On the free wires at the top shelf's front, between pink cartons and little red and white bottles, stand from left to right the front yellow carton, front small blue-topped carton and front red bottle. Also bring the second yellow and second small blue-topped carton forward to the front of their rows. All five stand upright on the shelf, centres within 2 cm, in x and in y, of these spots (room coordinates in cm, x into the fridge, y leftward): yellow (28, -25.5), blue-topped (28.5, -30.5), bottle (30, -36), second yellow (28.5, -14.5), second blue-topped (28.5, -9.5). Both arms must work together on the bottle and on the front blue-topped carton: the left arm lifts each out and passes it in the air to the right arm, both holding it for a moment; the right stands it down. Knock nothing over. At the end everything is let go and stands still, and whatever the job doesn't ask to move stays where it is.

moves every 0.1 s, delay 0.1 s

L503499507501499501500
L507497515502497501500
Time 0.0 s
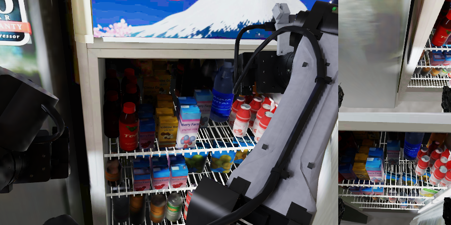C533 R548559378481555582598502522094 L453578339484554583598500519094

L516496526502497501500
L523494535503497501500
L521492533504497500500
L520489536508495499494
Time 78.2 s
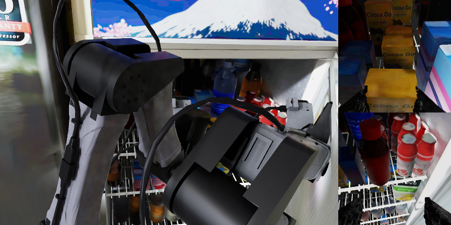C533 R573603392499543590600502500060 L508614412482523596598503518040

L497508488
L496509491
L496510492
L496513491498499501500
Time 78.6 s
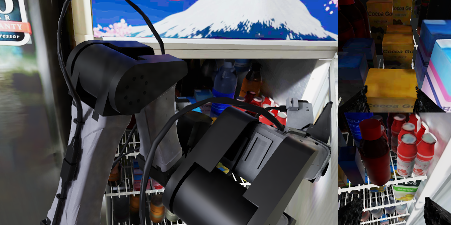C533 R573603392499543590600502500060 L509614411481522596598501519040

L495516490497499502500
L495516490496500503514
L495515490496500503512
L495515490495500503508
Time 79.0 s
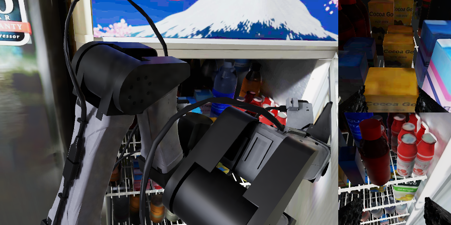C533 R573603392499543590600502500060 L509614411480521596598500520048

L496513491496500503500
L496512491496500503500
L496512491496501503500
L495508489495500504500
L495503488494500505500
L494493482494501504500
L493480478496500503500
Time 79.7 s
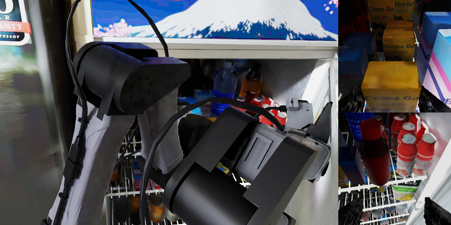C533 R573603392499543590600502500060 L509616410480523595598503519052

L486476477494504502500
L479483479491508503500
L467499479486514504506
L463511481482518504506
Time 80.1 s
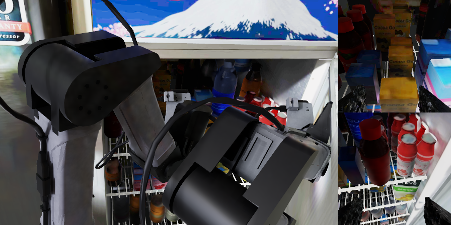C533 R573603392499543590600502500060 L506604406485523596599500516053

L474519483483517505500
L484520486484519503500
L490521488485520503500
L490520489487518502500
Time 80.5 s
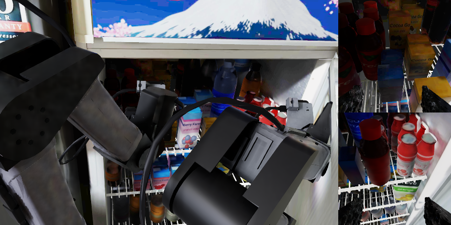C533 R573603392499543590600502500060 L494603405494533594600501506057

L497514494492515501500
L507513497494513501500
L508511499496510501500
L506510501497508501500
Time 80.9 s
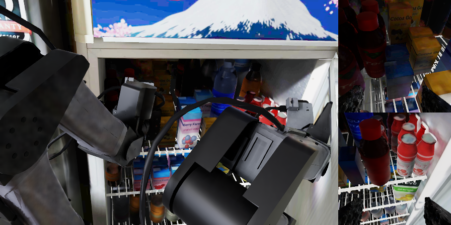C533 R573603392499543590600502500060 L491605406503538593600500497057

L504506502499506500500
L504502504500505500500
L505499506502504499500
L505498506502504499500
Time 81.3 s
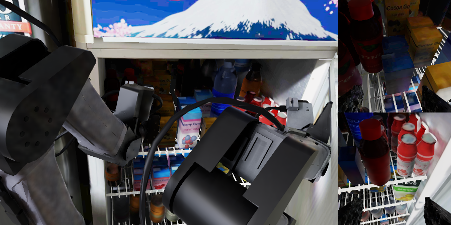C533 R573603392499543590600502500060 L491609406505541591600501494057

L505495505503503499500
L504492504503503499500
L504492503503502499500
L503494501
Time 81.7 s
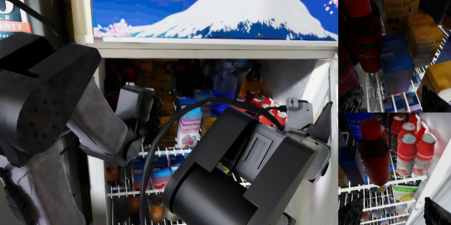C533 R573603392499543590600502500060 L491610407506541591600500494057

L502495501
L503495500
L502496500
L502496500
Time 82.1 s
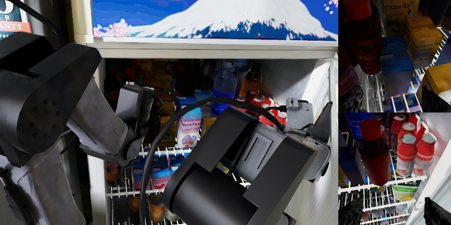C533 R573603392499543590600502500060 L491609407506541591600500494057

L502496500
L502496500
L502496500
L502496500
L502496500
L502497500
L501497500
L501498499
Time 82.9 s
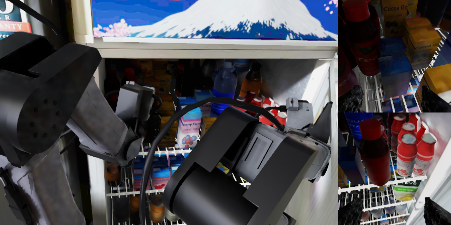C533 R573603392499543590600502500060 L492609407507540591600500493057

L501498499
L501498499
L500498499
hold
L501498499
L500498499
L500498499
L500498499
hold
L501498502
L502499506
L502503512
L503507518
L504511521
L504511522
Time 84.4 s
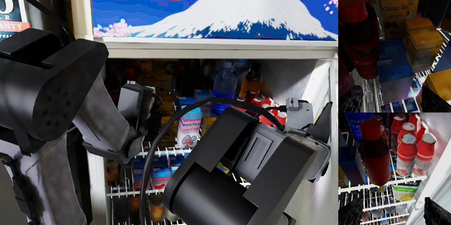C533 R573603392499543590600502500060 L492611411507541591600500493057

L504509521
L504508521503501500500
L504505516503501500500
L503503512
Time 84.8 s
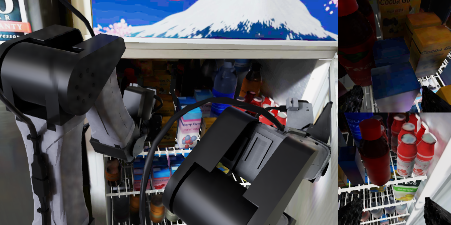C533 R573603392499543590600502500060 L493615416507541591600501492057

L502499508
L502499506
L502500504501500499494
L502502502500500500494
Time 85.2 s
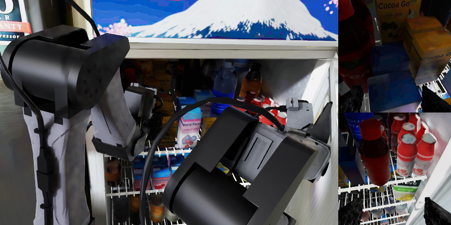C533 R573603392499543590600502500060 L493615418507539592600500492056

L501503502499500500489
L501503501499500500489
L501503501499500500489
L501504501499500500489
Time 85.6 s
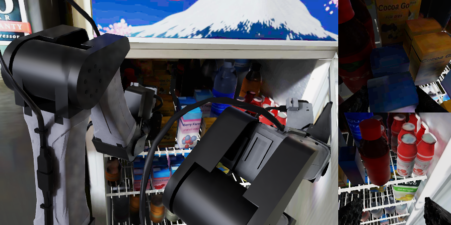C533 R573603392499543590600502500060 L493615419507538592600500492043

L501504501499500500489
L501504501499500500489
L501504501499500500489
L501504501499500500494
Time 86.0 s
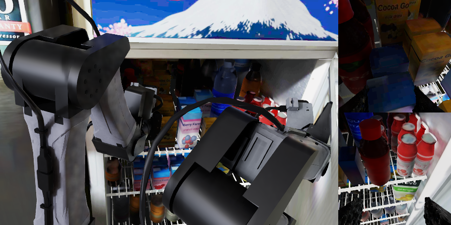C533 R573603392499543590600502500060 L493615419507538592600500492039

L501504501499500500494
L500500500499500500494
L500496498498499500504
L499498489497499501500
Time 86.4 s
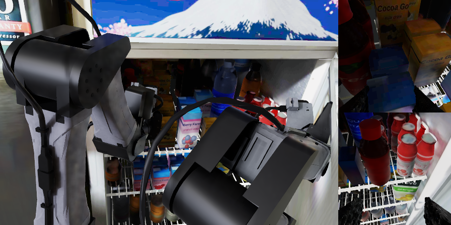C533 R573603392499543590600502500060 L493615419507538592600500492039

L498500480495498502500
L498499473495497501500
L499499468496497500500
L498496472500497499500
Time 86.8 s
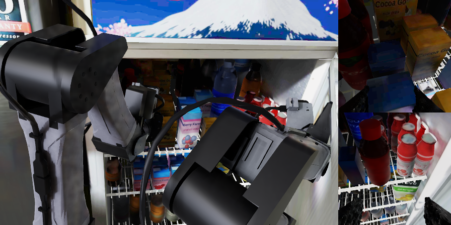C533 R573603392499543590600502500060 L494615416508541591600501491039

L497494478504496498500
L496501484503496498500
L496507488502496498500
L495509491501496499500
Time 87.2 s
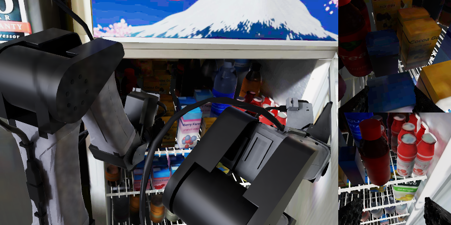C533 R573603392499543590600501500060 L495615411508540591600501491039

L495510492501496499500
L495513491498497500500
L494516489496497501500
L494516488495497501514
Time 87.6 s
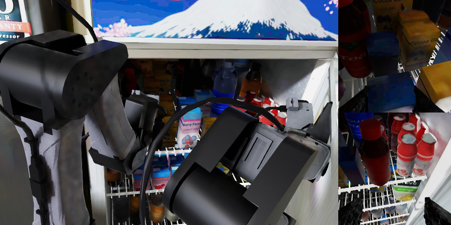C533 R573603392499543590600501500060 L495615411508537592600500492039

L494516488495497501514
L494516488495497501510
L495513489496497501500
L495513490496497501500
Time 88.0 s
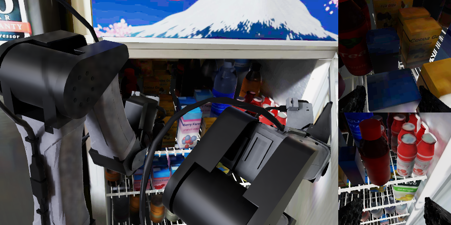C533 R573603392499543590600501500060 L495616410508538592600500492052

L495512490496497501500
L494512487495498502500
L493510484494498502500
L493506477494498502500
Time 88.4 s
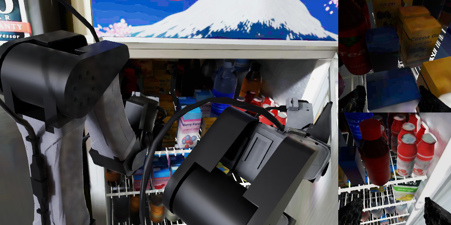C533 R573603392499543590600501500060 L495616410508539592600500491052

L492501472495498502500
L493492465496497501500
L494489461497496501500
L497487457497496501511
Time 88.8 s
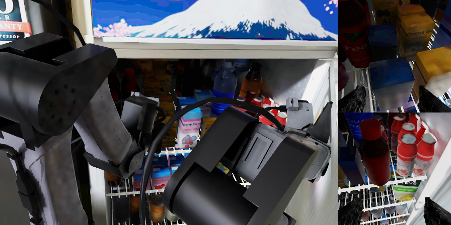C533 R573603392499543590600501500060 L495613405509539592600501490052

L499488455496495502511
L500489459496493502514
L500492463495492502509
L494502472494491503509
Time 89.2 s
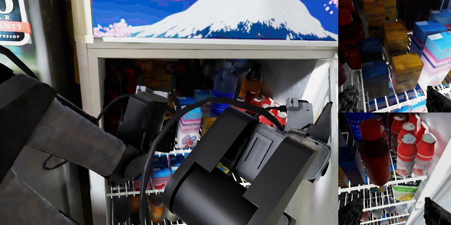C533 R573603392499543590600501500060 L501602394512535593599498488068

L490505481495491503505
L488502488497491502500
L490499492498493501500
L491496494500494500500
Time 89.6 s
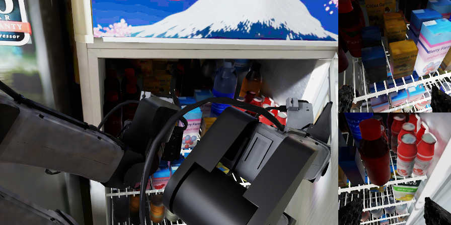C533 R573603392499543590600501500060 L502603388508539592600501491074

L492495496500495500500
L493496497501495500500
L493496497501496500500
L493495497501496500500
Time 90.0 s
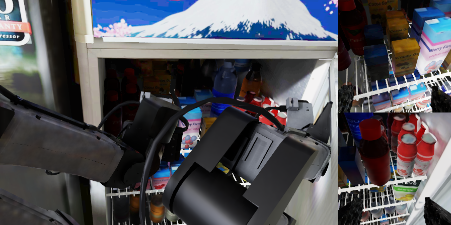C533 R573603392499543590600501500060 L501603388507540591600501492074

L494495497501496500500
L494495497501496500500
L494495497501496500500
L494495497501496500500
L494495497501496500500
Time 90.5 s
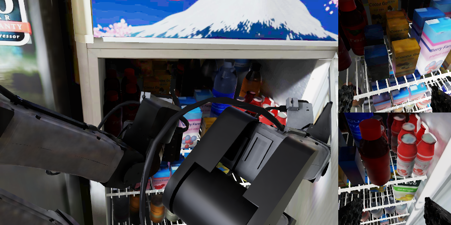C533 R573603392499543590600501500060 L501603388506540592600501492074

L494496498501497499500
L495497499
L495497499
L495497498
L495497498
L496497498
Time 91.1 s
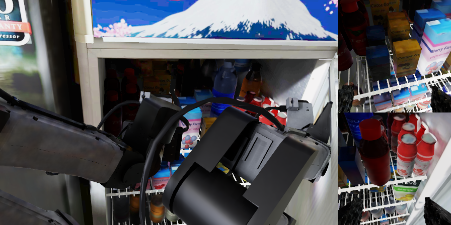C533 R573603392499543590600501500060 L501603388506539592600501493074

L495498499
L495499499
L495499498
L496498498
L496499498
L495498499
L495498499
L495498499
L496499498
L496498498
L496499499
L496499499
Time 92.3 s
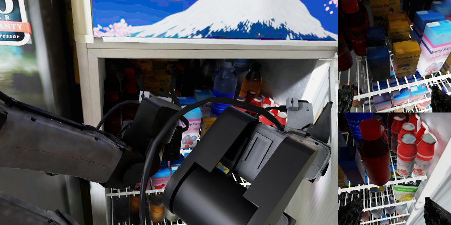C533 R573603392499543590600501500060 L501602387506539592600501493074

L496499499
L496499499
L496499499
L496499499
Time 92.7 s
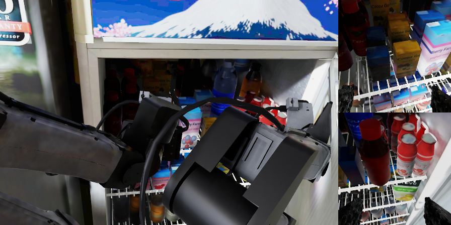C533 R573603392499543590600501500060 L501602387506539592600501493074

done
